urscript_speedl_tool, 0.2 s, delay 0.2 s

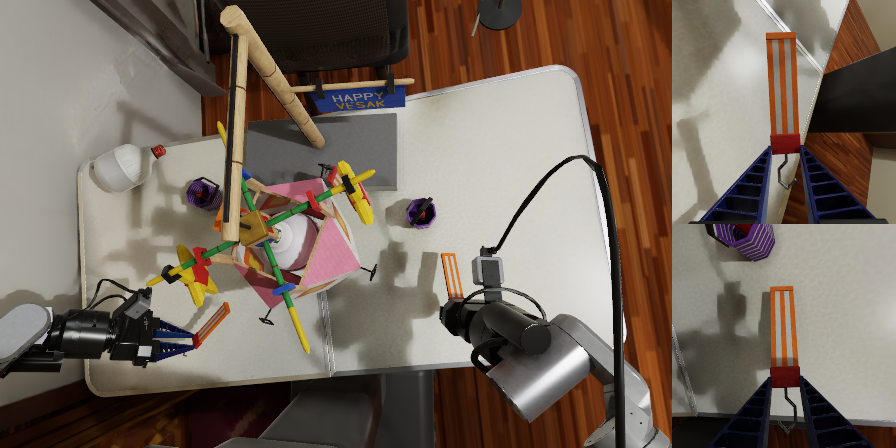R 82 787 -62, -24 94 23, 97 25 -2, 29. L -464 790 -146, 74 66 -12, 45 -62 -64, 29. Camera 903, -19 98 12, 98 19 0

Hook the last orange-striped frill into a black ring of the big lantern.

speedl(in_tool([0.011, -0.052, -0.021, 0.04, -0.24, 0.34]), a=5) # right
rq_move(255) # right
speedl(in_tool([0.049, 0.048, 0.042, -0.15, 0.17, -0.66]), a=5) # left
rq_move(255) # left
